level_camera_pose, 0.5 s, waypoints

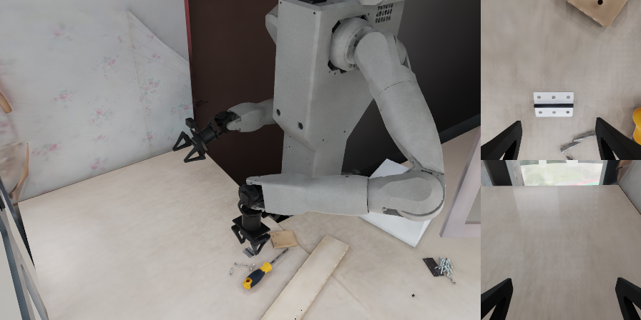R -220 818 1235, -77 35 -53, -55 3 83, 89. L 30 934 883, -3 100 -4, 65 -1 -76, 63. Camera 969, 0 56 83, 100 0 0
R445704559423535447445503583089 L508733471497600496565499424063

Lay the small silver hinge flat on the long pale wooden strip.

L507741472497600497565500424063
